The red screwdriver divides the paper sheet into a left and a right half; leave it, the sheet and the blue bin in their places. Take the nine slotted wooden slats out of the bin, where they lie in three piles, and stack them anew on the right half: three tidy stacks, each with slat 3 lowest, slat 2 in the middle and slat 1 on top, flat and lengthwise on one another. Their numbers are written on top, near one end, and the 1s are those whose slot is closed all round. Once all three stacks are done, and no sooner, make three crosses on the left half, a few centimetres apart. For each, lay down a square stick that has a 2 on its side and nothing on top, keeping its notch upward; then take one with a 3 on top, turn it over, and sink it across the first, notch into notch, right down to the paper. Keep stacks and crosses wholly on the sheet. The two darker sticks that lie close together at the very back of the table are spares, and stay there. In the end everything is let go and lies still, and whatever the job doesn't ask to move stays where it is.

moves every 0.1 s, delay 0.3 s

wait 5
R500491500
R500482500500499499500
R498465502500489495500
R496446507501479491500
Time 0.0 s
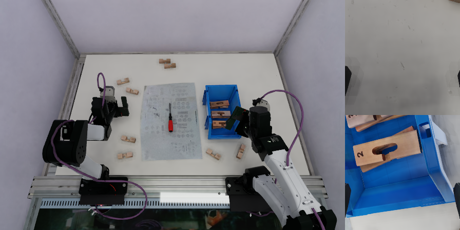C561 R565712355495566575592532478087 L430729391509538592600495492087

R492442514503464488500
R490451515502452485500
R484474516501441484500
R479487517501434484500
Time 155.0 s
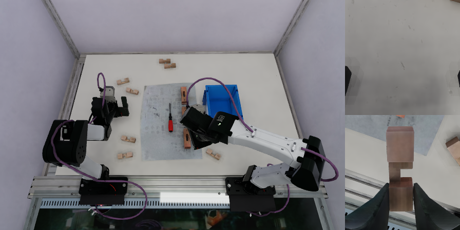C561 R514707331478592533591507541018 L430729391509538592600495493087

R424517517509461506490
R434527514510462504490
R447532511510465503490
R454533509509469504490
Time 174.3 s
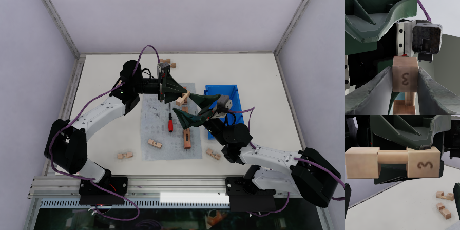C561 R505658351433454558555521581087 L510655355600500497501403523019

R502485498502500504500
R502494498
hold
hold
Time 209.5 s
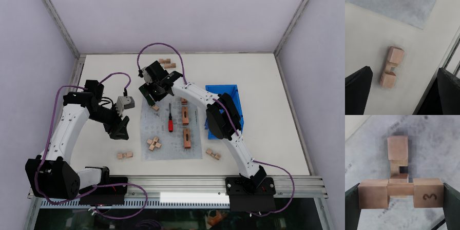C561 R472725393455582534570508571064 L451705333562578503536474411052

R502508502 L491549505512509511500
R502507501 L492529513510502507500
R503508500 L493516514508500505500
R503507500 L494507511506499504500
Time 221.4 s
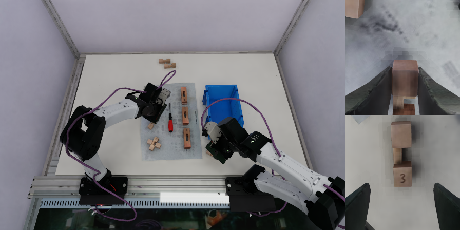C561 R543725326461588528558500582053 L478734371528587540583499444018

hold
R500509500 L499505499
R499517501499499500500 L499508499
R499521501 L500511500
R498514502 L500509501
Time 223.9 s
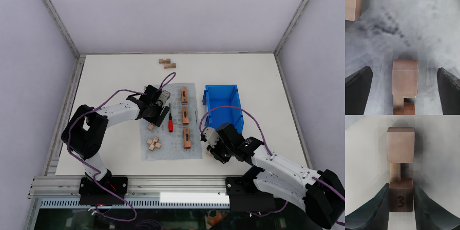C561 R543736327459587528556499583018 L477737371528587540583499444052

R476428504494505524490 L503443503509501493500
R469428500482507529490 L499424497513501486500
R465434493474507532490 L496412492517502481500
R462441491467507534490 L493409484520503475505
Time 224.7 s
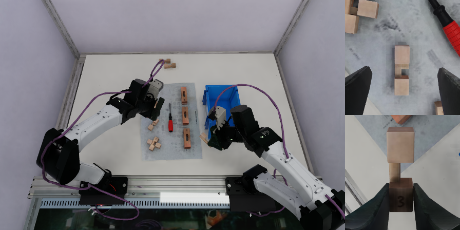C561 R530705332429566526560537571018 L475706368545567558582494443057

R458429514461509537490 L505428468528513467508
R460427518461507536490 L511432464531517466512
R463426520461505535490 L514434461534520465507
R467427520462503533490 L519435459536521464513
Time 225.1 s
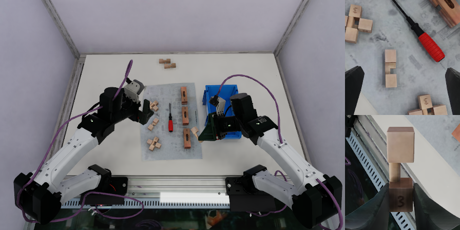C561 R521695334416552514552573544018 L471690360561542567578486438069

R471428520465502531490 L521435456537521464508
R475431519468500528490 L525434460534517463508
R478435517470499526490 L528437463529513463500
R483446511476497521490 L532444476518504464500
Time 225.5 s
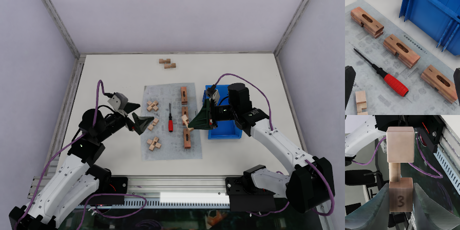C561 R509680341404527506527596501018 L475675349578495563561484423085

R487455507481497517490 L530452493508495465500
R492467501489497512490 L524463509503491473500
R495477498494497508490 L515471519502489479500
R497485497497498504490 L499471518504489484500
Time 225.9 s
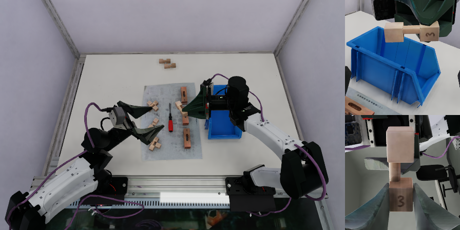C561 R505667348400508503507596475018 L489666338581463546543484411087

R497491497498499502490 L492466508506492486500
R497494497 L490463501507496488500
R497494497 L493470498506498491500
R497495498 L495475498505499493500
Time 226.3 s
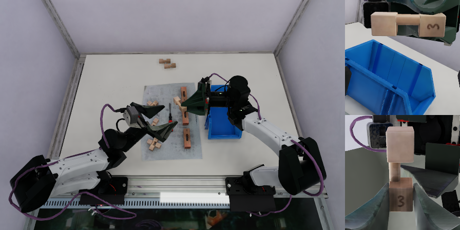C561 R504663348400502501502595470018 L495668344575460553548477415087

R498496499 L496478499504499494500
R499496500 L497481499503499495500
R500496501 L498488499502500497500
R500497501 L500496499
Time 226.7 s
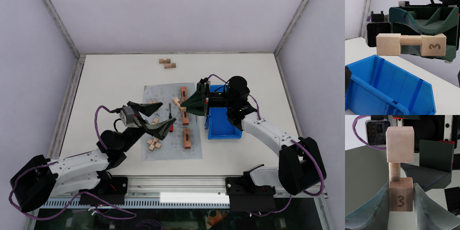C561 R503663347400502500502595468018 L494663344570453554548476416087

R500497501 L501502500
R500497501 L502503500
R500497501 L502503500
R500497501 L502503500
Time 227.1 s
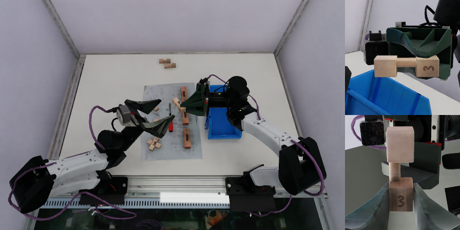C561 R503663347400502500502595468018 L493659344568449553548477416087

R500497501 L502503500
R500497500 L502503500
R500497500 L501503500
R500497500 L501503501
L501503501
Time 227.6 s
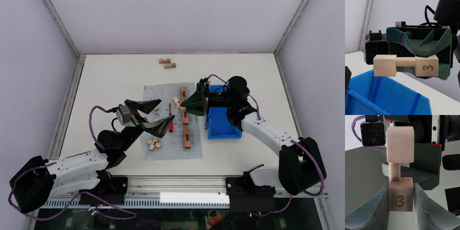C561 R503662347400502500501595468018 L493659344568449553548477415087

L501502501
hold
hold
hold
hold
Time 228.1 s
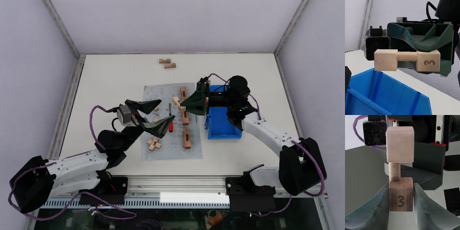C561 R503662347400501500501595469018 L493659344568450553548476416087

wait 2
L508500503500501499500
L515501506500502499500
L519500507500503498500
L514497504501503498500
L509493500502502497500
L505484497504502494500
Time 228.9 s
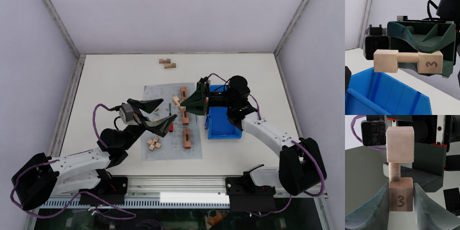C561 R503662347400501500501595470018 L498662346570453554548475416087

L507487498504502495500
L508493500503502497500
L507494500502501497500
L506492499503501497500
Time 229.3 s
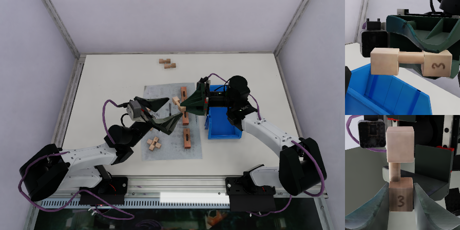C561 R503662347400501500501595469018 L501662348571453553547475415087

L507492499503501497500
L503492499503501497500
L501492498502500497500
L498492496502500497500
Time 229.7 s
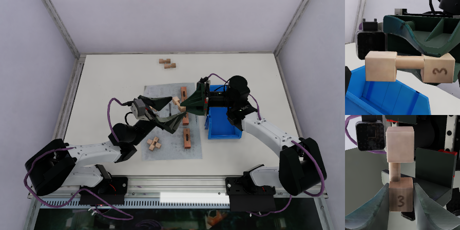C561 R503662347400501500501595469018 L504663349571453553546475415087

L498492496502500497500
L497492497502500497500
L497492498502500497500
L497493498502500497500
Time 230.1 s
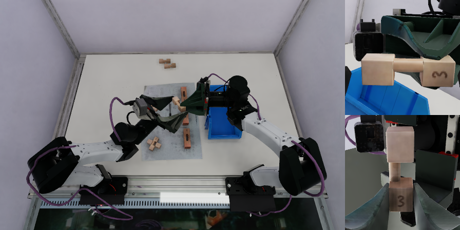C561 R503662347400501500501595469018 L505663349571453552546475415087

L498494498
L498496499
hold
hold
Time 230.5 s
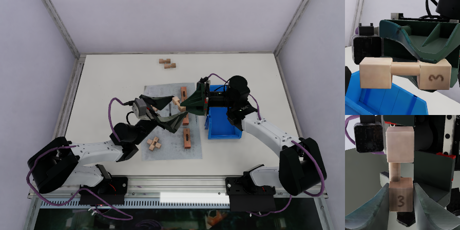C561 R503662347400501500501595469018 L504661349570451552545475414087

hold
hold
L500501500500500500460
L500501500500500500460
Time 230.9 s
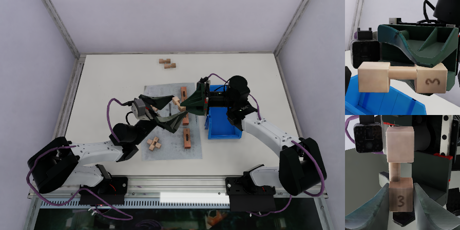C561 R503662347400501500501595469018 L504661348570450551545475414087

L500501500500500500460
L501501499500501501460
L501501499500501501460
L501501499500501501460
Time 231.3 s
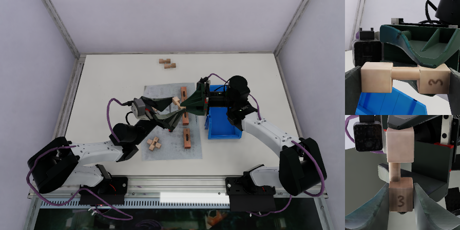C561 R503662347400501500501595469018 L504661349569450552545475415065

R500501500500500500540
R501501501500500500540
R501501501500500500537
hold
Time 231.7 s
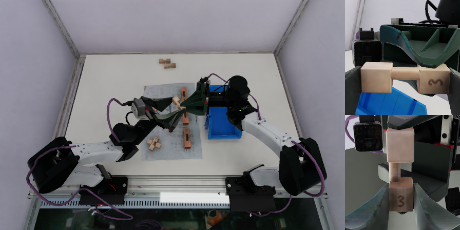C561 R503662347400501500501595469020 L504661349569450552545475415065

R508502504 L501502500
R515503508 L501503501
R534507517502501499500 L492501496
R549511525504503498500 L483499492
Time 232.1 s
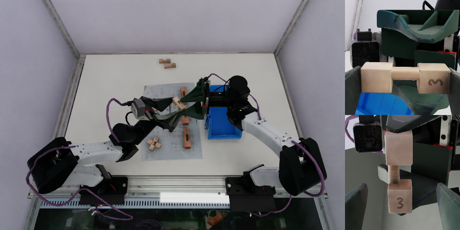C561 R503662347400501500501595469058 L504660348570450551544475414065

R556517526511508494500 L474500488498500505490
R554522521516513489500 L469508487496501511490
R545524512519514483507 L469521494491500521490
R539523503521514479507 L473535500487500528490
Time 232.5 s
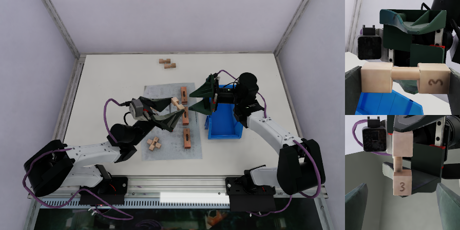C561 R516663355400502509500597474058 L501657345570448549543476413065

R536528499523515470512 L480559511478498538490
R537537498523517463507 L485572520473496544490
R540544496521517456512 L488583529468492549490
R543547493520516451507 L486593532465490551490
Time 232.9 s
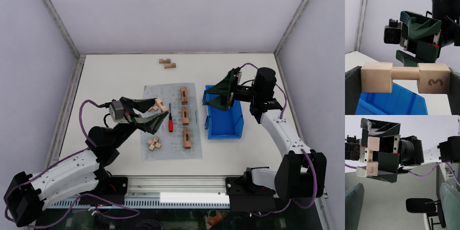C561 R529666360405514528513599495066 L487653342574456551547480414065

R545546490519513448512 L485596533465488551490
R548545488518511445507 L481597533465487551490
R551543487516509444509 L478597532468486549490
R552540487515508443500 L473591530472485547490
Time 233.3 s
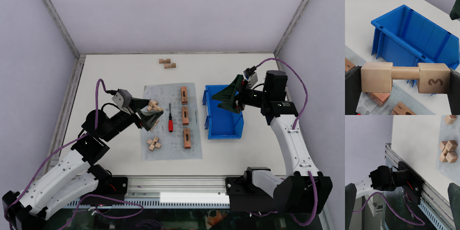C561 R539674359423540550552584513079 L484669350578504563562480424065

R552536487513506444500 L472590526476487543490
R553534488512505446500 L473586523479489540490
R548532490507505455500 L478578519483492533490
R543532492503505463500 L482572517487494528490
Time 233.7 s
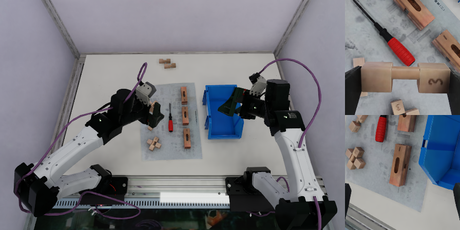C561 R551683355454560565587544521087 L481698358557557558576488437065

R531527496499505475500 L486556513493496520490
R521522498497504484500 L490542511498497513490
R512518499496503491500 L494528510502498507490
R507516499496502495500 L496522510504499504490
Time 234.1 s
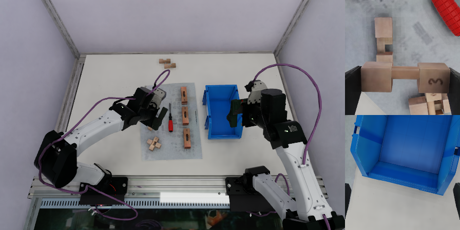C561 R561687352479565573597507522087 L476722361534582546581499442065

R504515498496501497500 L495519507503499504490
R503515498496501498500 L494515505503500504490
R502513498496500499500 L495511504503500504490
R501508499 L494509503502500504490
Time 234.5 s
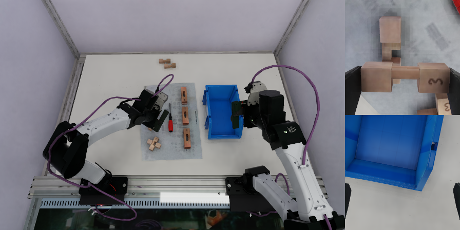C561 R564688352484566573598501520087 L476727363531583546582501443065

R500503500 L494509503502499504490
L493509503502499504490
L494509502501500504490
L495507501500500503490
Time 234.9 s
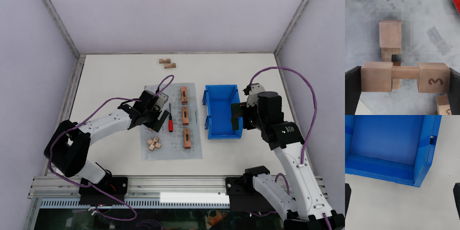C561 R564691352486568572598500520087 L476728363531582547582502443065

L498503501
hold
hold
hold
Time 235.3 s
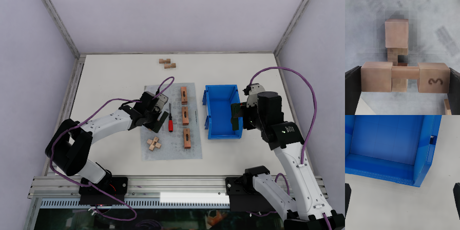C561 R564691351486568571598500520087 L475730364528583548582505443065

hold
L499502500500498500490
L499505501501497499490
L500508501
L501509502
L503506504
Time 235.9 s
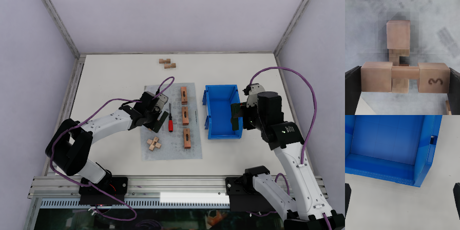C561 R564691351485568571598500520087 L475730364528583549582506443065

L504503506
L504502505
L504503504
L504503504
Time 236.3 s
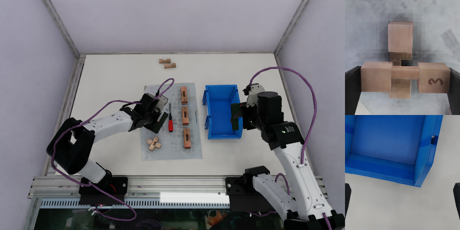C561 R564691351485568571598500520087 L475732365527582550582507444065

L504504504
L503505502
L503503502
L503498502
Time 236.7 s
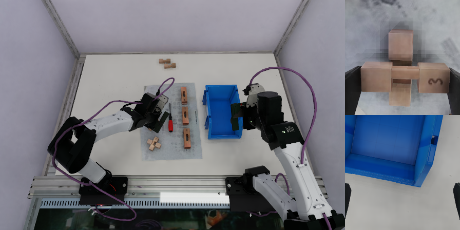C561 R564691351485568571598500520087 L475733366528582550583507444065

L503498502
L503498502
L503498502
L503498502
L503498502
L503498502
L503498502
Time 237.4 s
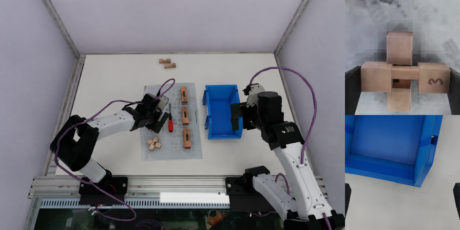C561 R564691351485568571598500520087 L475735366527583550583507444065

L502497502
L502497502
L501498501
L501498501
